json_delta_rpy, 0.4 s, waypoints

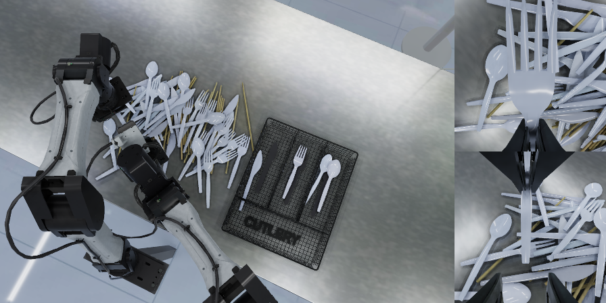R 275 320 123, 43 69 -58, 85 -53 0, 34. L 329 404 130, 4 9 -100, 85 -53 -1, 8. Camera 166 18 1002, 21 10 -97, 43 -90 0

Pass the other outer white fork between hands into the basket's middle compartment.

{"right": {"position": {"x": 13.9, "y": 23.6, "z": -17.2}, "rotation": {"roll": -0.1, "pitch": -0.4, "yaw": 0.1}}, "left": {"rotation": {"roll": -0.1, "pitch": -0.3, "yaw": -0.1}, "grip": 0.00}}
